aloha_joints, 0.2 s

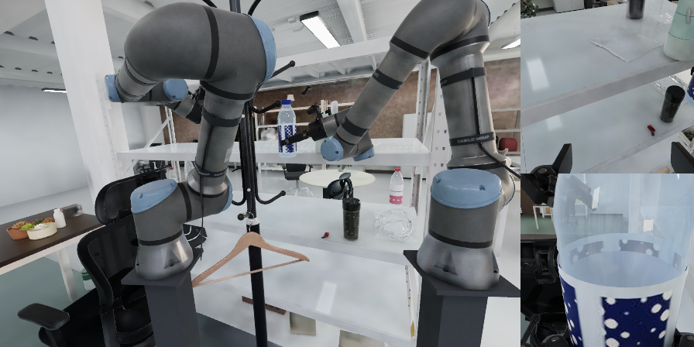R joints -46 -102 -130 32 120 -11, 420 36 496, 25 92 -30, 97 -26 0, 70. L joints -46 -55 -128 -86 33 89, 429 285 558, 58 -60 -55, -72 -70 0, 87. Camera -565 -1 588, 97 14 -21, 13 -99 -7
[-0.805, -0.962, -2.231, -1.509, 0.580, 1.551, 0.99, -0.803, -1.779, -2.268, 0.557, 2.086, -0.183, 0.80]

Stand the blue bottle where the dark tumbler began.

[-0.800, -0.954, -2.233, -1.510, 0.594, 1.548, 1.00, -0.818, -1.718, -2.316, 0.550, 2.054, -0.170, 0.35]
